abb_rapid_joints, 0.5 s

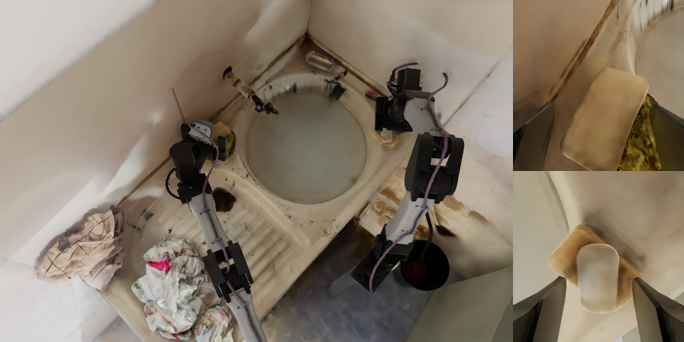R joints -53 109 77 -39 0 -3, 231 -545 52, 20 -27 -94, -77 -64 2, 57. L joints -23 167 146 7 44 8, 611 -158 70, 37 -91 -17, -92 -38 2, 83. Camera 122 173 1214, 25 -27 -93, -73 -68 0
T_ROB_R: MoveAbsJ [-53.4,108.6,76.9,-38.7,0.0,-3.2], vmax, fine, tool0;
T_ROB_R: g_MoveTo 56.6;
T_ROB_L: MoveAbsJ [-23.4,166.5,146.1,6.8,43.6,8.3], vmax, fine, tool0;
T_ROB_L: g_MoveTo 82.7;

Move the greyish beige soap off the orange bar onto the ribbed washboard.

T_ROB_R: g_MoveTo 55.7;
T_ROB_L: MoveAbsJ [-23.4,162.5,143.0,8.0,43.5,8.5], vmax, fine, tool0;
T_ROB_L: g_MoveTo 36.9;
